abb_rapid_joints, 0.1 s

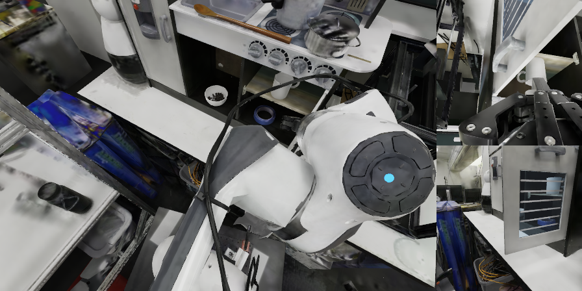R joints -11 -59 -15 -147 4 131 -25, 367 -161 467, 71 -3 -70, 3 100 -1, 0. Camera 30 -37 857, 50 14 -86, 26 -97 0
MoveAbsJ [-11.1,-58.8,-15.0,-146.7,3.6,131.1,-24.9], vmax, fine, tool0;
g_MoveTo 0.0;

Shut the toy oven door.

MoveAbsJ [-9.8,-59.1,-21.0,-143.1,2.7,123.8,-32.6], vmax, fine, tool0;
g_MoveTo 0.3;
